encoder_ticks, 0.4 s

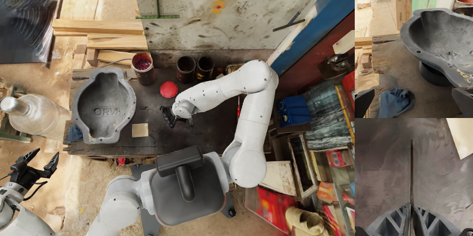R joints 21 -62 -50 -117 22 13 21, 322 -14 62, 9 35 -93, 57 75 33, 2. L joints 145 -45 -171 -100 -32 29 -80, 248 512 278, 73 -39 -56, -47 -89 1, 80. Camera 42 12 1095, 25 -7 -97, -27 -96 0
2285,1347,1482,712,2301,2199,2292,2,3698,1534,101,915,1679,2379,1141,80

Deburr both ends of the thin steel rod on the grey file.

2361,1420,1399,731,1911,1931,2238,0,3698,1534,101,915,1679,2379,1141,80
